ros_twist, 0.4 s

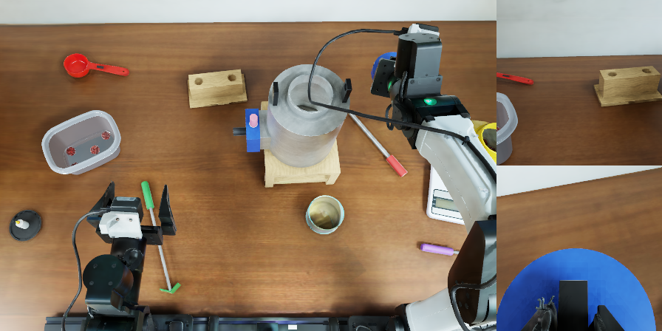R 489 -248 203, 76 -18 -63, -23 -97 0, 13. L 244 240 183, 99 -2 -13, -2 -100 0, 95. Camera 30 33 898, 35 1 -94, 1 -100 -1

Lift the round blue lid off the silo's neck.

right_twist: {linear: {x: 0.023, y: -0.031, z: -0.111}, angular: {x: 0.01, y: 0.03, z: -0.10}}
right_gripper: {position: 0.000}
left_twist: {linear: {x: 0.000, y: 0.000, z: 0.000}, angular: {x: 0.00, y: 0.00, z: 0.00}}
left_gripper: {position: 0.095}
